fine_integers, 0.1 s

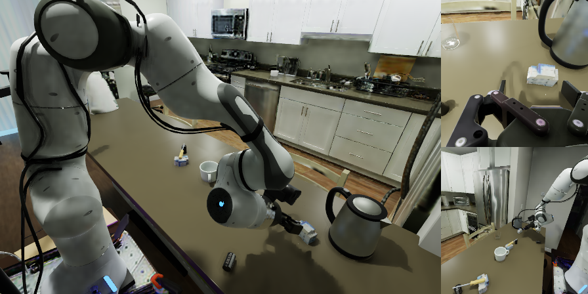R 486 -306 104, 79 -11 -60, -13 -99 1, 88. Camera -17 -497 628, 62 61 -49, 71 -71 2
48576,-30597,10415,27449,-1762,13697,8800

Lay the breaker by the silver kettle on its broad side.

49995,-34837,5703,27235,-3009,13333,8794
